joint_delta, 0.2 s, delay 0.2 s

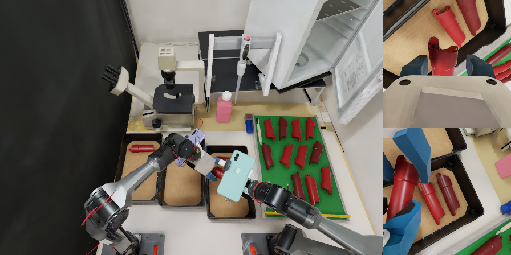R joints 54 52 -42 -19 49 132, 213 -110 144, 54 33 -78, 81 -46 37, 32. L joints -40 93 -80 -15 58 46, 249 -60 151, 17 -46 -87, 77 -49 40, 49. Camera -117 25 1007, 56 2 -83, 1 -100 -2

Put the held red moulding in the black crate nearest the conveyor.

R505500502494501507494 L495510506509490493480
